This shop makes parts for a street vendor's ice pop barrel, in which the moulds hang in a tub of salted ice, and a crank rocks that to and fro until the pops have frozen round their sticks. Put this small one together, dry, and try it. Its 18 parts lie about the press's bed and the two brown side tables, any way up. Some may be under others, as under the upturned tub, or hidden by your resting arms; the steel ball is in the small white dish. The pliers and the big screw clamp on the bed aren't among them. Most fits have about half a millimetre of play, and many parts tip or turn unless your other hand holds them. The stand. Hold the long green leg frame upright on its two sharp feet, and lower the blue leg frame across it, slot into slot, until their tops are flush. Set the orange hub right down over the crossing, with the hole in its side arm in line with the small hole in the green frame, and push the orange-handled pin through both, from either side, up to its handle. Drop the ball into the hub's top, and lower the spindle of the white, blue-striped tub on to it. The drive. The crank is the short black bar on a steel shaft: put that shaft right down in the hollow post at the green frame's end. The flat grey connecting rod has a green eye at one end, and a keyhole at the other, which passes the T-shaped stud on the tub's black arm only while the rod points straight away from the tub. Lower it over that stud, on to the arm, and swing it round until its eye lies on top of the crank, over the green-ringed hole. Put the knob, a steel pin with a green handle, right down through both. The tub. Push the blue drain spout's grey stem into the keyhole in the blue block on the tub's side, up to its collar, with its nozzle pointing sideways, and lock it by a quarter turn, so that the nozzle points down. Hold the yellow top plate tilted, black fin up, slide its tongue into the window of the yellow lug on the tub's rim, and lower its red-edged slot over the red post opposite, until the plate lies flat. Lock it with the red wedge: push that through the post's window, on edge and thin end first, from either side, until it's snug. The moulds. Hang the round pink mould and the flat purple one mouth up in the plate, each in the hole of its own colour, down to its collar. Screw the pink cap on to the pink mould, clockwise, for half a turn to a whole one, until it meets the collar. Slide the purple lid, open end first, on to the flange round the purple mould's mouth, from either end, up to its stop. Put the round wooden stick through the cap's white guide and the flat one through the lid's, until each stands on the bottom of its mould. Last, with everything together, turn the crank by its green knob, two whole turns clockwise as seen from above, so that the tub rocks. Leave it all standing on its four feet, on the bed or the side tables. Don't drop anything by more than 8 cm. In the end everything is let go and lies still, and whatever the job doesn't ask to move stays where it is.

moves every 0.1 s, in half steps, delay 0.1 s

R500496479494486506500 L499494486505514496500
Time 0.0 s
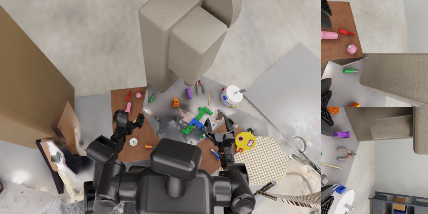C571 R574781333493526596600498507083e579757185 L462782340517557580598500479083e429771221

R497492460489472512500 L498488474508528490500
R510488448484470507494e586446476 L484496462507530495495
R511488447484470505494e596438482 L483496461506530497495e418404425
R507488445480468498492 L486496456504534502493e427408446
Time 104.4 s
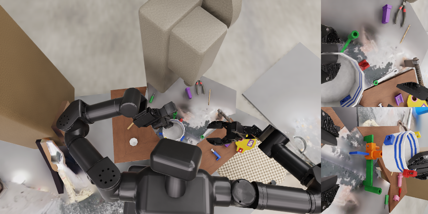C571 R561792309419557510513501599054e643709236 L512778323547586519538500407003e409723301

R502498505 L498504504
R502498505 L499504502
hold
hold
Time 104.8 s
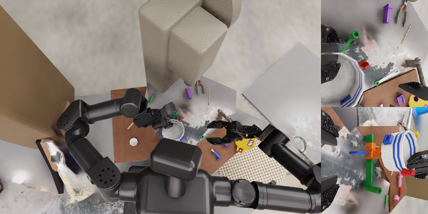C571 R561792310419557510513501599054e643709237 L512778323546587519538500407003e410723301

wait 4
L499500502
L497500501
L498502499502502501498
hold
L500502500
L500504500
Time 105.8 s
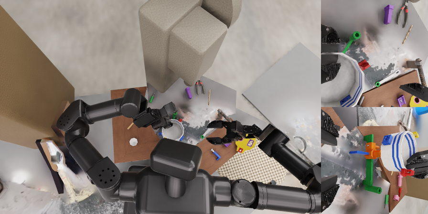C571 R561792310419557510513501599054e643709237 L512779323546587519538500407003e409723301

L500506500e496492500
L500506500e496490500
L499508502
L499508502
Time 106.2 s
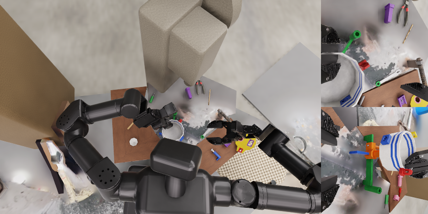C571 R561792310419557510513501599054e643709237 L512780323546587519538500407003e409723301

L500510500
L501512498
L499514497
L500514500
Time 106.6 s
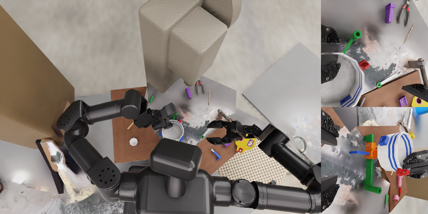C571 R561792310419557510513501599054e643709237 L512782323546587519538500407003e409724301

L500510500
L500510500
L500514500
L500512500
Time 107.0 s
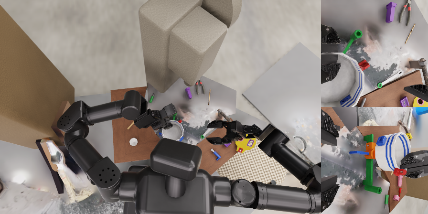C571 R561792310419557510513501599054e643709237 L512784323546587519538500407003e409725300

L498510499
L500512500
L500510500
L500510500
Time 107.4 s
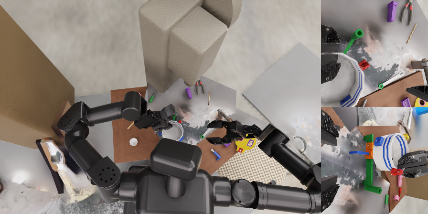C571 R561792310419557510513501599054e643709237 L512786323546587519538500407003e409726300

L500508500
L500506500
hold
hold
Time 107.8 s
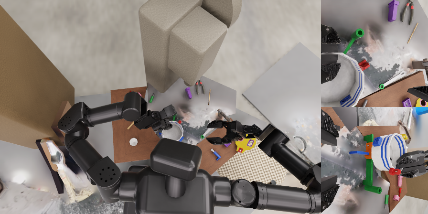C571 R561792310419557510513501599054e643709237 L512788323546587519538500407003e409727299

hold
L500500500500500500517
L500500500500500500517
L500500500500500500514
L498500499500500500506
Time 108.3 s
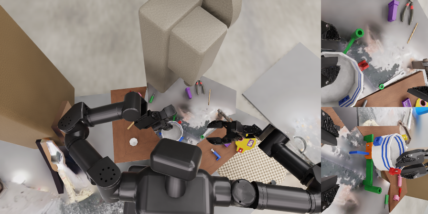C571 R561792310419557510513501599054e643709237 L512788323546587519538500407015e409727299

L498500499
hold
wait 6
R500526466493502484491 L485470494
R498552433482502470491 L468440487
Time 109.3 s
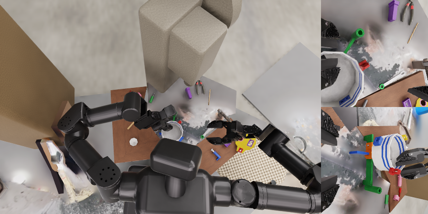C571 R562793309420559510513501599054e643709236 L511787322546587518538500407018e407726298

R489556416478500465484 L437422490506510485515
R486556417478498465487 L414424490508522473515
R490556415477500467489 L382458490510524469527e358434297
R491558413477500467494 L371484482512528466520e378398262
